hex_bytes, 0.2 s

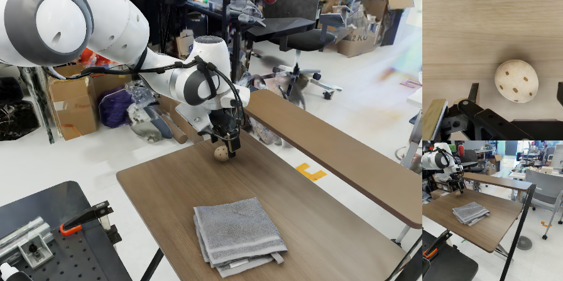R 36 600 834, 12 99 7, -53 0 85, 88. Camera 630, 0 56 83, 100 0 0

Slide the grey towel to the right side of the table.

8157E66B5800800800001
